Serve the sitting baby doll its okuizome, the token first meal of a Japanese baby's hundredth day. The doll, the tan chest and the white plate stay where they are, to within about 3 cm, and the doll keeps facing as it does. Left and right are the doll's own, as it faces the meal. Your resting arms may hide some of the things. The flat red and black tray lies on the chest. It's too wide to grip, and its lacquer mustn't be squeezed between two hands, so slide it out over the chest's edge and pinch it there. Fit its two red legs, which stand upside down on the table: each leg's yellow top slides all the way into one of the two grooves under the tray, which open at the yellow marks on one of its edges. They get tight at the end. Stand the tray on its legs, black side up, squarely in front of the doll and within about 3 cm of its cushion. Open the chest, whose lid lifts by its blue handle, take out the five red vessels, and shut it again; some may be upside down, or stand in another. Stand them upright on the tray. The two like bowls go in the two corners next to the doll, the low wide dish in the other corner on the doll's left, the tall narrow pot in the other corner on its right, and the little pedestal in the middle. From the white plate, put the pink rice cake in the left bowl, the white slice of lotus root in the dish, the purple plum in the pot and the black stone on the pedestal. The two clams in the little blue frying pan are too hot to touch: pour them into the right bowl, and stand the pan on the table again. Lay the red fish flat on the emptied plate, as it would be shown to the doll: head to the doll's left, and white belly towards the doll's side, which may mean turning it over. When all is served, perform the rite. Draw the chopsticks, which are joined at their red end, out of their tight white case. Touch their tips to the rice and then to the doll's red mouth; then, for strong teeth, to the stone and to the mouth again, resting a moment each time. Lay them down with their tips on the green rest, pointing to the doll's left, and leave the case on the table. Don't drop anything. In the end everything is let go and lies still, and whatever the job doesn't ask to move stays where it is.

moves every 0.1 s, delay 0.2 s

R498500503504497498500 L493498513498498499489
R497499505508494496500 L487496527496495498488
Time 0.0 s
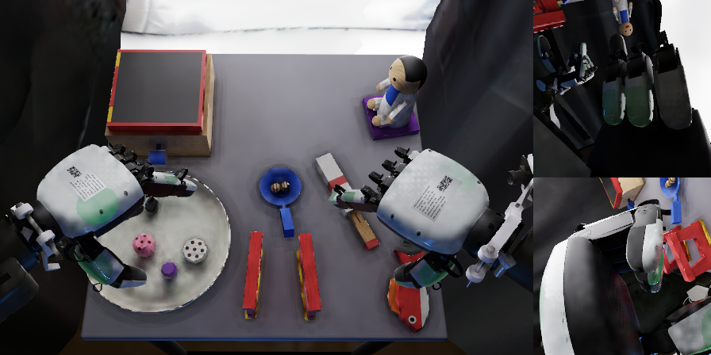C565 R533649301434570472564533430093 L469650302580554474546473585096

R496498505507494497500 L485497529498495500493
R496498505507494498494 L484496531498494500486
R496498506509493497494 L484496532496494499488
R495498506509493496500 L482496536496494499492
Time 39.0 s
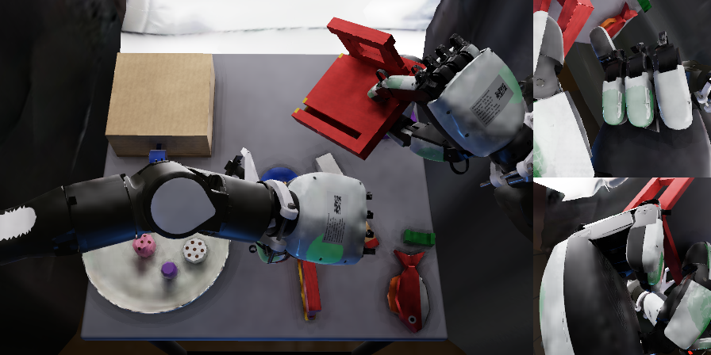C565 R534631334407537494535582454016 L513654298503590457600501510034

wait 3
L500505499
L500509500
L500510500
L500506501
L500505501
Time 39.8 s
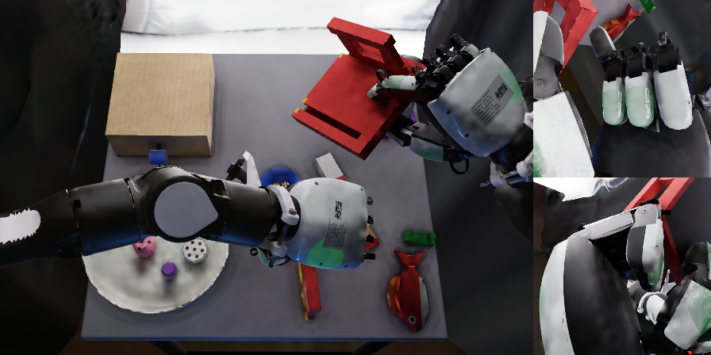C565 R534631334407537494535582454016 L514657298502591458600502508034

L500506500
L500508500
L500508500
L500505501500500500465
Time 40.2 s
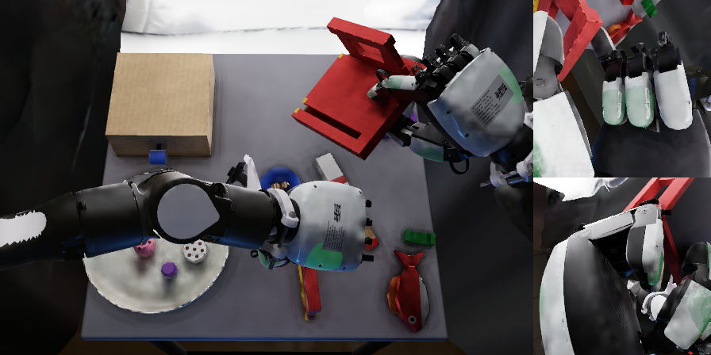C565 R534631334407537494535582454016 L514659298502591458600502509034

L500502501500500500465
L500500500500500500480
L500500500500500500491
L500500500500500500492
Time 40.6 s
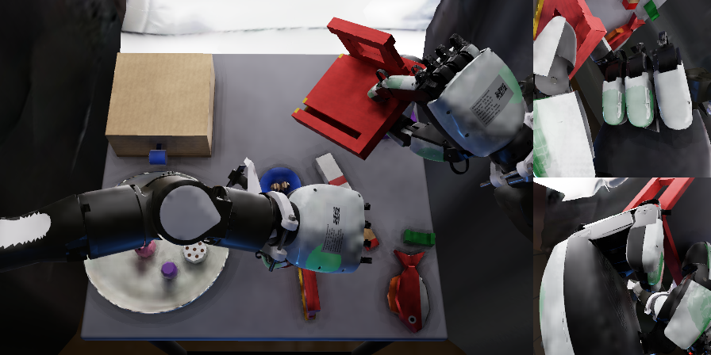C565 R534631334407537494535582454016 L514661298502591458600502508014

L500500500500500500492
L501489501500499499492
L502478501499499498492
L505472511499496493492
L505474520498493490492
L495481528495490491492
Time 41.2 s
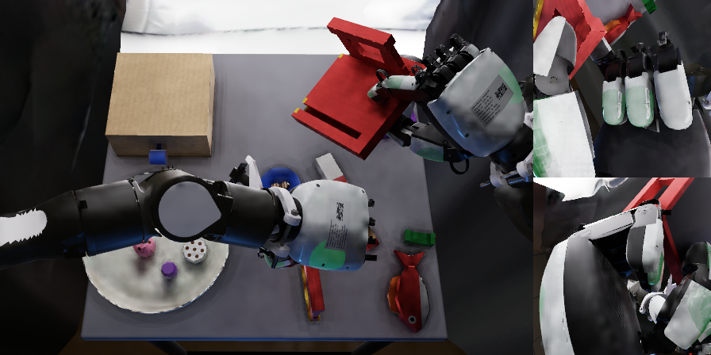C565 R534631334407537494535582454016 L515656298504590456600500509014

L486486535495489492492
L483490534496490494492
L481495533496490495492
L481498533496491496492
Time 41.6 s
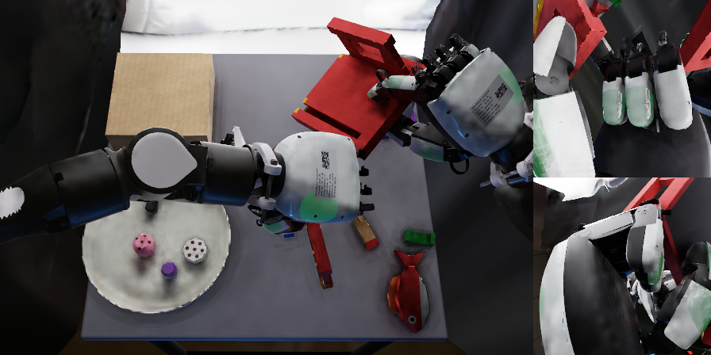C565 R534631334407537494535582454016 L514649308520586453597489520014

L480500534495490496492
L479502535495490496492
L480502535495491495492
L481503533496491495492
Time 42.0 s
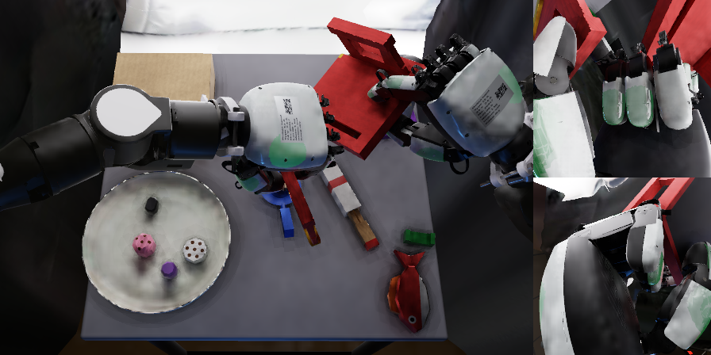C565 R534631334407537494535582454016 L507648320531582451593484533014

L482503532496491495492
L482504532495491495492
L482504534495491495492
L483504535496490494492
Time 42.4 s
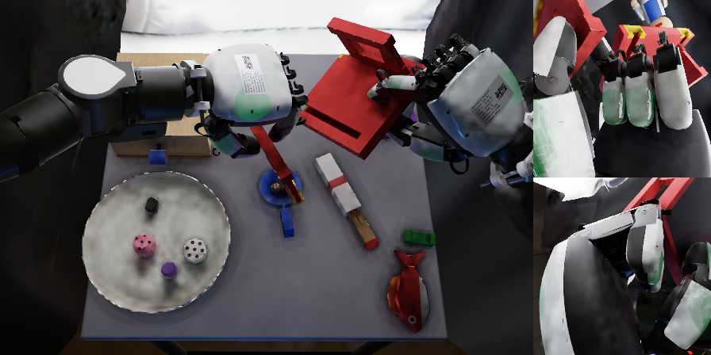C565 R534631334407537494535582454016 L500649333542576451587481545014

L484504536496490493492
L486503532496491494492
L491502521498494497492
L497500517497495495492
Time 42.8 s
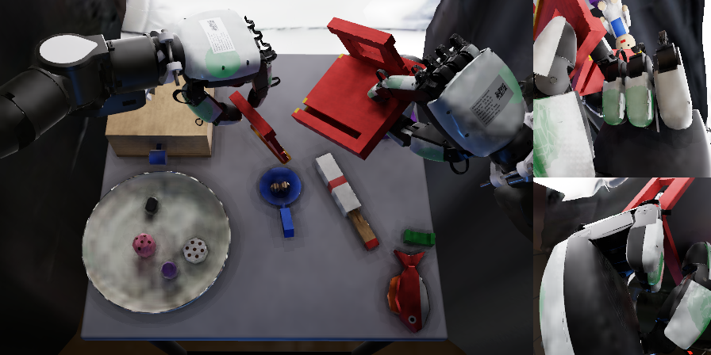C565 R534631334407537494535582454016 L493651347554570453579477557014

L500498516496495493492
L499497517497494494492
L498498515498495495492
L499498510498497496492
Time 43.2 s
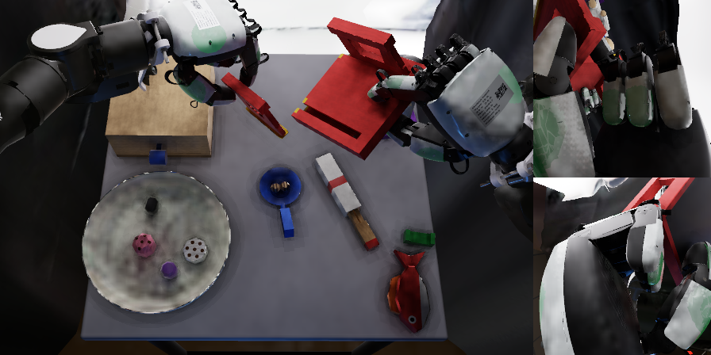C565 R534631334407537494535582454016 L492651354562564455572475564014

L504493509497496494492
L509488510496495492492
L507491508497497494492
L504495504
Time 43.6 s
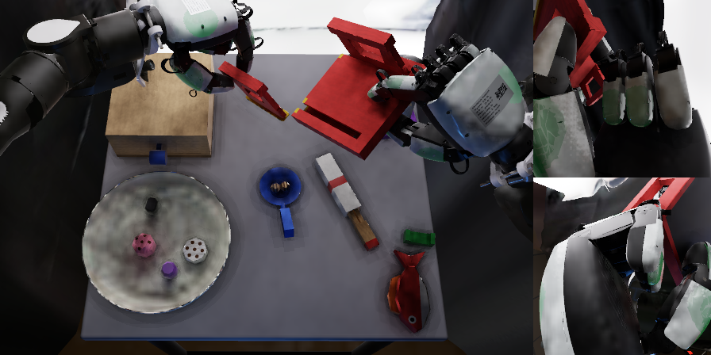C565 R534631334407537494535582454016 L491649358569557457566473570014

L502498501
L501498500
L501498500
L501498500
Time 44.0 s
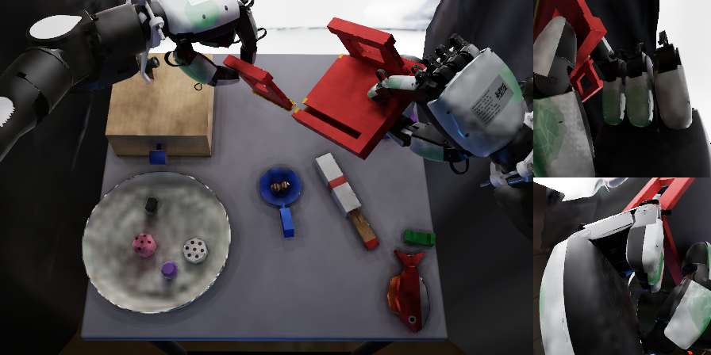C565 R534631334407537494535582454016 L493648360572554457564472572014

L501498500
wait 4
L502497498
L504495496500501501492
L506494494
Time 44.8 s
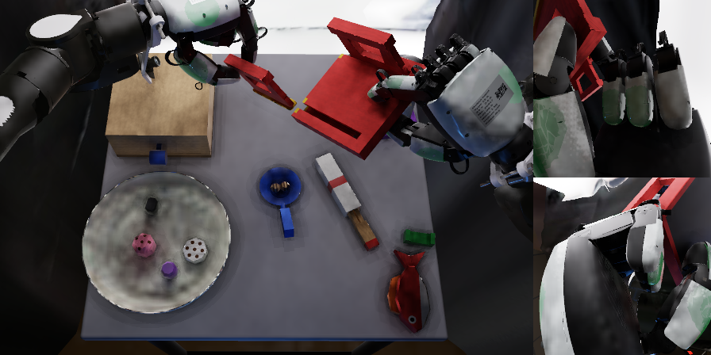C565 R534631334407537494535582454016 L493648360572554457564472572014

L506494494
L504495494
L503496494
L503497494
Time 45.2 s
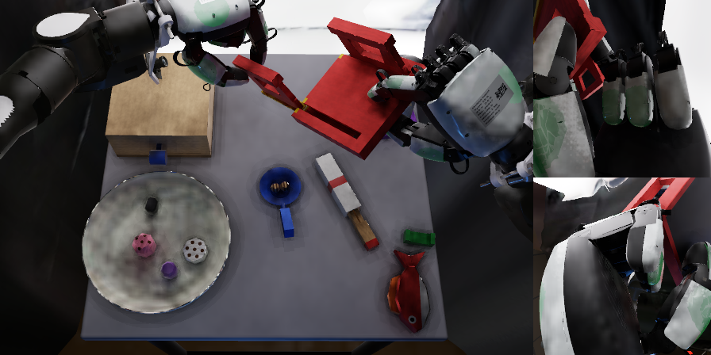C565 R534631334407537494535582454016 L496645358572554456565472571014

L505496494
L506496493
L506496493499501499492
L503498496
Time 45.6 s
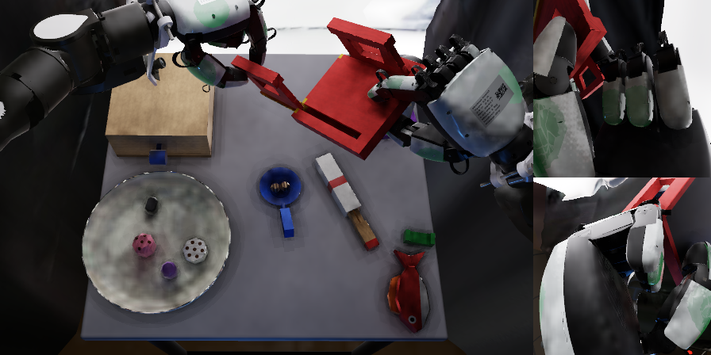C565 R534631334407537494535582454016 L496644356572555457564472572014

hold
hold
hold
L505499494499500499492
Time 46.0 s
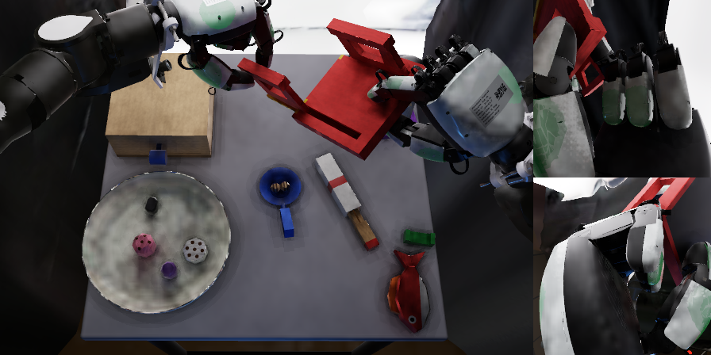C565 R534631334407537494535581454016 L498643355572554456565472571014

L510497488498501498492
L514492483
L515489482
L517487480
L516487480
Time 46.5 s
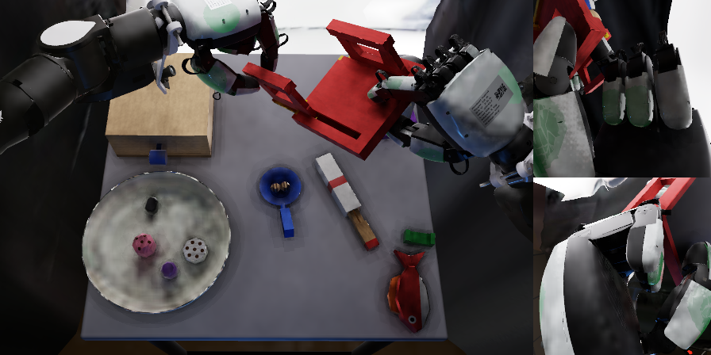C565 R534631334407537494535582454016 L500641351573552455564473572014

L516486480
L516486480
L512489484
L509492488
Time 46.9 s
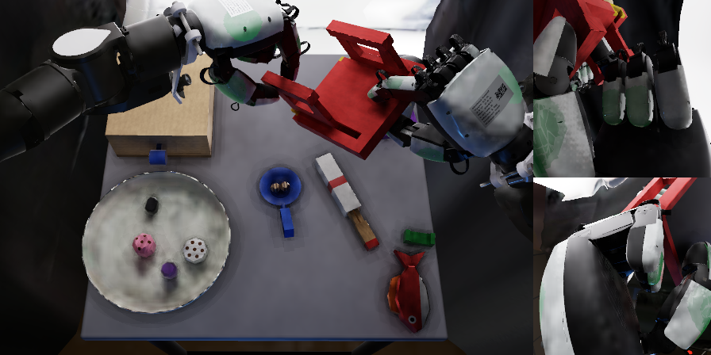C565 R534631334407537494535582454016 L507636344573552455564473572014

L507494490501500501492
L508494489
L509493489501500501492
L511492488
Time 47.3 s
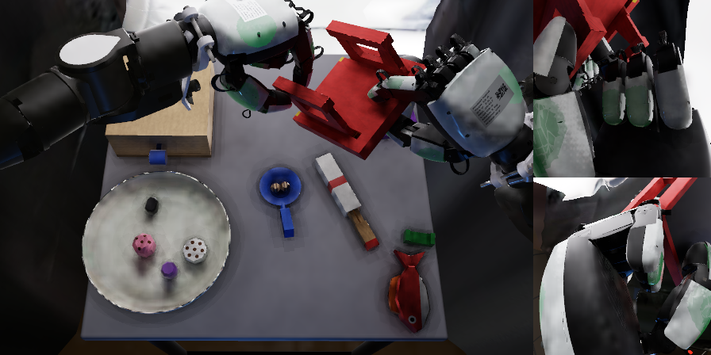C565 R534631334407536494535582454016 L509633340573553456564472572014

L510494489
L509496490500503499492
L507498492499503499492
L507498493499503499492
